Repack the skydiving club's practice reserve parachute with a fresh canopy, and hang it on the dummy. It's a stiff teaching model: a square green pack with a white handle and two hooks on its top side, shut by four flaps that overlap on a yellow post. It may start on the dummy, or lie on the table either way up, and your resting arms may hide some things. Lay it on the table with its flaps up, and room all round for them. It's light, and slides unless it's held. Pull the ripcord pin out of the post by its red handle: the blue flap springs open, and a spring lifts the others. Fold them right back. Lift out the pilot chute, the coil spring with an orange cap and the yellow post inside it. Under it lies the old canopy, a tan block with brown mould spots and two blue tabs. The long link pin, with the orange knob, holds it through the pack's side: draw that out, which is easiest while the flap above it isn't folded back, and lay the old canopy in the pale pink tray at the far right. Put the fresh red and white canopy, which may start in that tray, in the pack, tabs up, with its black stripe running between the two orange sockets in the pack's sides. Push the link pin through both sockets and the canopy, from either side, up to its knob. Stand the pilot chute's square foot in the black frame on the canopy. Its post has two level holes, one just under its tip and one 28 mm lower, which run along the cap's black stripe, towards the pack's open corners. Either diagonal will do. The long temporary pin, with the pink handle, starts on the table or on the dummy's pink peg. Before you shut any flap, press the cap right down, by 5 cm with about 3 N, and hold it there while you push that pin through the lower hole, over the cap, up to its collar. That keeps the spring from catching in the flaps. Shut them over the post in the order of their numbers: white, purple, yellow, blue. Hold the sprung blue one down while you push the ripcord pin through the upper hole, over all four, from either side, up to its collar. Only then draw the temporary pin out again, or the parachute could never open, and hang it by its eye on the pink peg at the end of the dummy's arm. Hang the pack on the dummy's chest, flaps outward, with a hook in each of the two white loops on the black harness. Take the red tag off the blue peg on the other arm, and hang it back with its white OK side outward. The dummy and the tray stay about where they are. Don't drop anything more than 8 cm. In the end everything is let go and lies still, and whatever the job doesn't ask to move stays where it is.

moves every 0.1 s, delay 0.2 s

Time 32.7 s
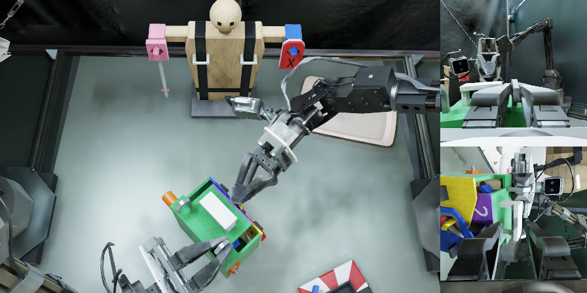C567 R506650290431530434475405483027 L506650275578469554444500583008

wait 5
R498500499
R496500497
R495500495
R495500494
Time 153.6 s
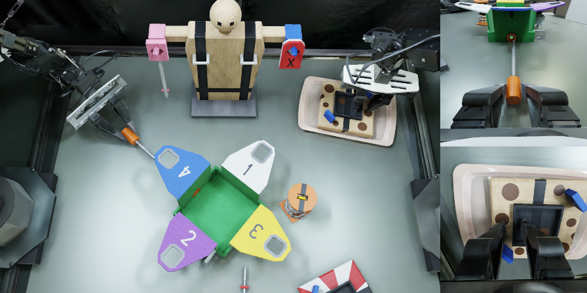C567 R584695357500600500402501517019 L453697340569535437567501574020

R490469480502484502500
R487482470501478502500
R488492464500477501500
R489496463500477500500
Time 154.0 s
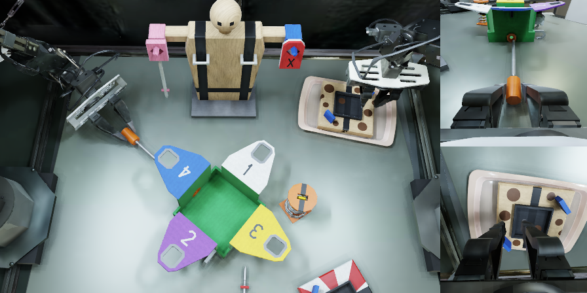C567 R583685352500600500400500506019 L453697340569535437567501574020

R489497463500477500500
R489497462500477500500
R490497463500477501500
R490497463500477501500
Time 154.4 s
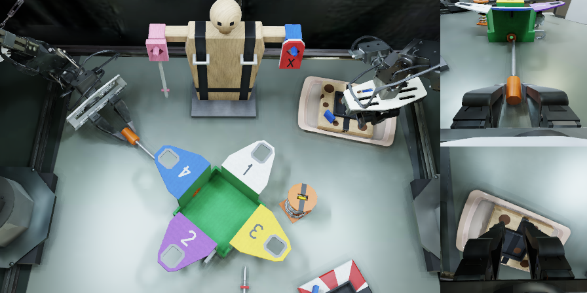C567 R579684340500600500402500478019 L453697340569535437567501574020

R490498463500477500500
R489498463500477500500
R490498462500477500500
R490498463500477500500
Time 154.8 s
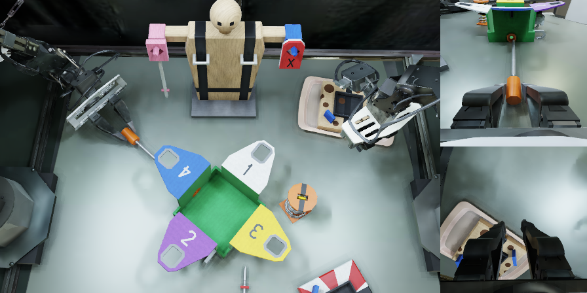C567 R575683327500600500412500452019 L453697340569535437567501574020

R490498463500477500500
R491499463500476500500
R491499463500476500500
R491498463500477500500
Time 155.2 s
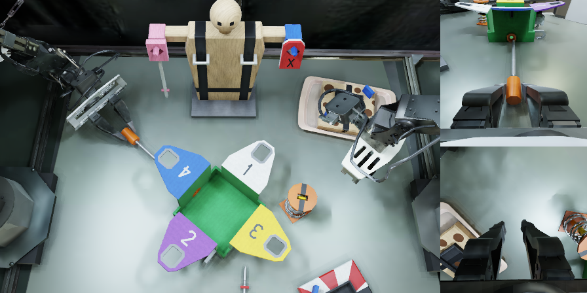C567 R571682314500600500429500430019 L453697340569535437567501574020

R490498463500477500500
R490498463499476500500
R490498463499477500500
R488497463500477501500
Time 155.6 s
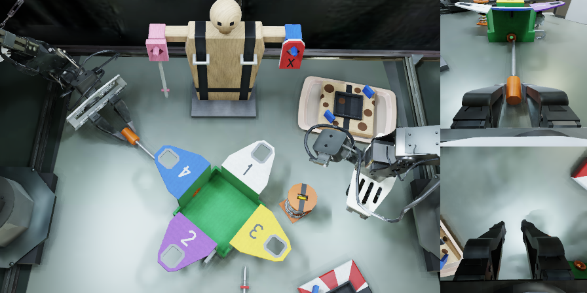C567 R568682301501600500451500413019 L453697340569535437567501574020

R487497462500477501500
R486497462499476500500
R486497462499477500500
R486497462500477501500
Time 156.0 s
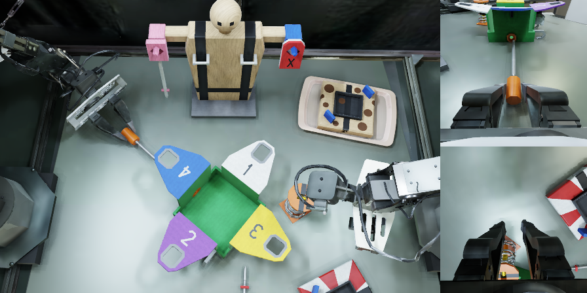C567 R565682288501600500477500403019 L453697340569535437567501574020

R486497461499477501500
R486497461499477501500
R486497461499477500500
R487497463500478500500
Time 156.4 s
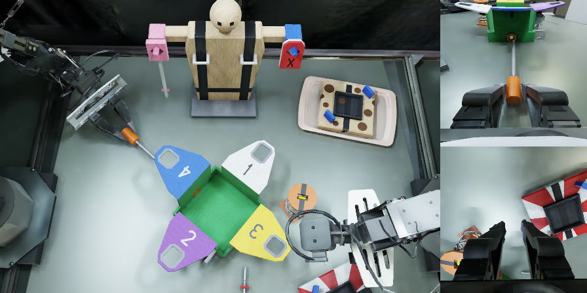C567 R561681276501600500505500400019 L453697340569535437567501574021

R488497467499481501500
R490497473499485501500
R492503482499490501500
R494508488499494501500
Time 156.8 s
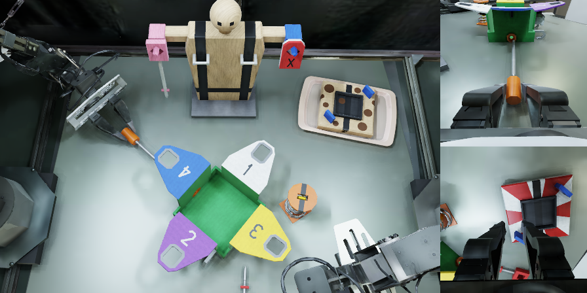C567 R558681264501600500530500405019 L453697340569535437567501574021

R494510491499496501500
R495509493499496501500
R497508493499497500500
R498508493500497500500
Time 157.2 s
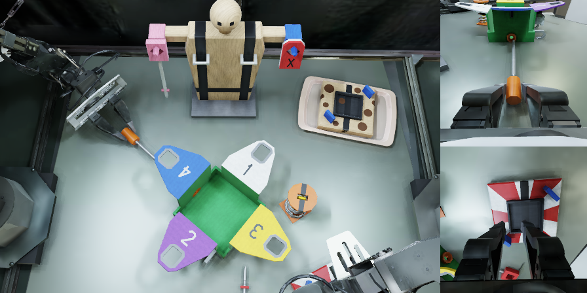C567 R557684261501600500536500407019 L453697340569535437567501574021

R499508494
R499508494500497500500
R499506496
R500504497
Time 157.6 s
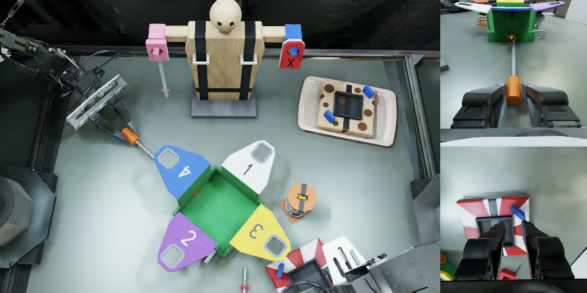C567 R556686260501600500538500408019 L453697340569535437567501574021

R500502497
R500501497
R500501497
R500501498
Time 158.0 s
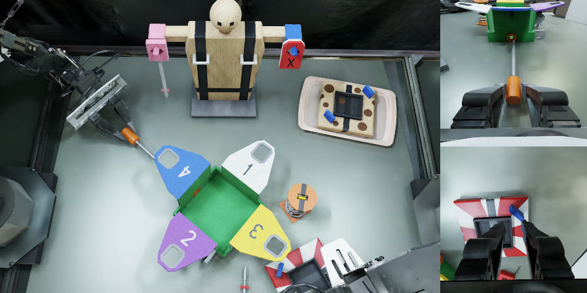C567 R556688259501600500539500408019 L453697340569535437567501574021

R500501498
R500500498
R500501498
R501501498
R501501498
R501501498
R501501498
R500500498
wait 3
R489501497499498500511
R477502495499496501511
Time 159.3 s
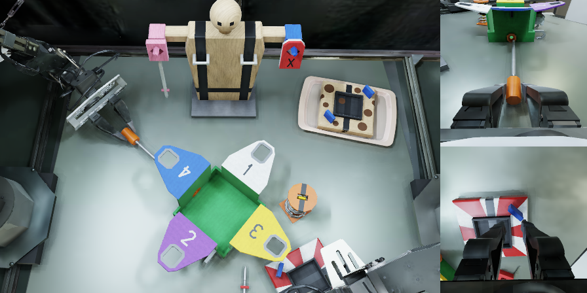C567 R556688259501600500540500408019 L453697340569535437567501574021

R479500495499497501506
R480502497
R481506498499499501500
R484504500
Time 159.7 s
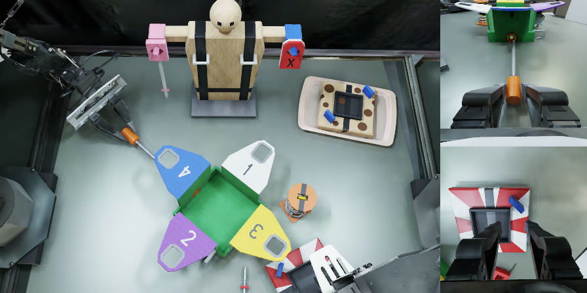C567 R552689257502600500545500411029 L453697340569535437567501574021

R489506500
R492507501
R493506501
R495506502
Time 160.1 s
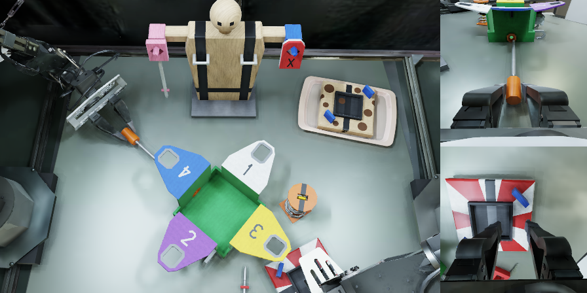C567 R549692257502600500546500411029 L453697340569535437567501574021

R496507503
R497506503
R498507504
R498507504
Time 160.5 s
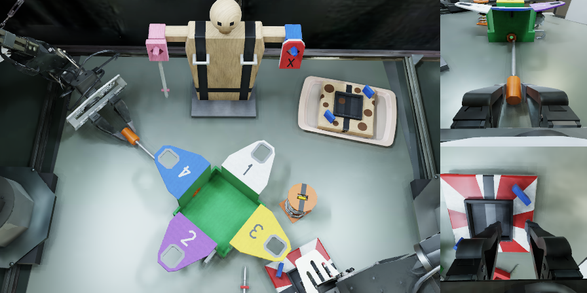C567 R547695256501600500546500411029 L453697340569535437567501574021

R499507503
R499504503
R499504503
R499504503
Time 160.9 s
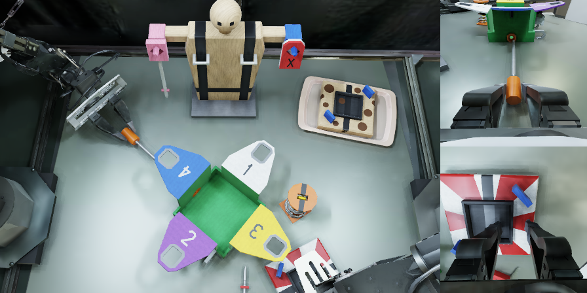C567 R547696256500600500546499411029 L453697340569535437567501574021

R498503503
R499504503
R499504504
R499504503
R499504503
R499503503500502500471
R499501503500502500471
R499502505501502500484
R500501504
R500501504500502500495
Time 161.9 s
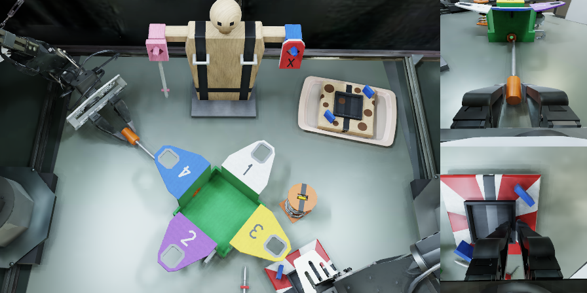C567 R547696256500600499546499411005 L453697340569535437567501574021

R500501504500502500495
R501501503
R501501503
R500501503
R500501503
R500501503
R501501504
R500501503
R500501503
R504491500
R509482496
R519471488
R525463479
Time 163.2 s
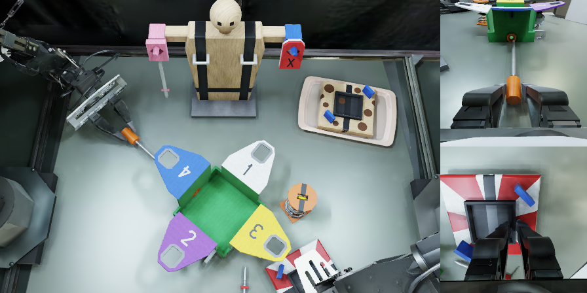C567 R548696256501600500545499411006 L453697340569535437567501574021

R523454480499503501495
R518448484499505501495
R507440491499508502495
R500436495499509502495
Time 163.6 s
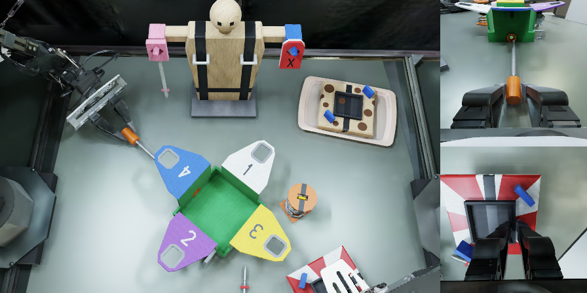C567 R556684251502600501544500410006 L453697340569535437567501574021

R484446506499514502495
R472458515499518502495
R463475523498520502495
R460487527499520502495
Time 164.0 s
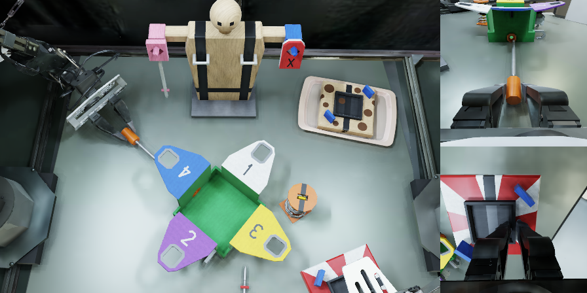C567 R556667250502600501533500406006 L453697340569535437567501574021

R465494524499517502495
R465495522499516502495
R464495523500517502495
R466495523500516501495
